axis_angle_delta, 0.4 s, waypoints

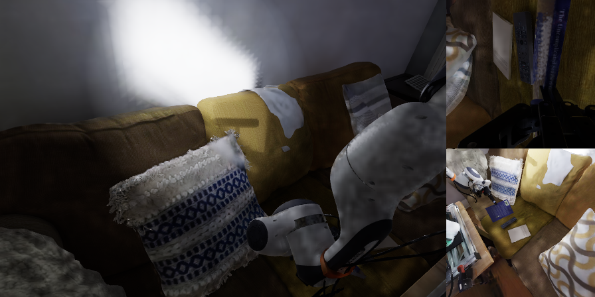R 347 164 302, -1 -81 -58, 2 58 -81, 6. Camera 71 738 999, 69 -45 -56, -50 -86 8

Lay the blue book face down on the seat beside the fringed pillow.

position: -0.1 0.8 -5.0; rotation: -0.99 0.09 -0.10 10.0; gripper: 0.0
